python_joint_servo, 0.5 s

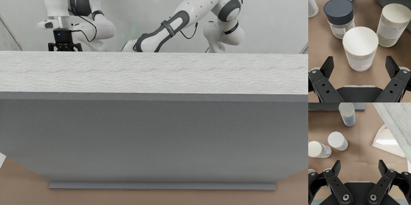R joints 10 -59 -16 -158 -16 127 6, 375 -447 274, 47 0 -88, 0 -100 1, 87. L joints -32 23 -34 -102 55 84 -138, 446 68 133, 39 69 -60, 87 -50 0, 88. Camera 1055 -30 879, -60 0 -80, -1 100 1
right.servo_j([0.168, -1.034, -0.279, -2.757, -0.287, 2.225, 0.110])
right.gripper.move(0.087)
left.servo_j([-0.566, 0.403, -0.585, -1.789, 0.954, 1.470, -2.409])
left.gripper.move(0.088)

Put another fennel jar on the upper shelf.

right.gripper.move(0.088)
left.servo_j([-0.499, 0.391, -0.569, -1.877, 0.988, 1.566, -2.422])
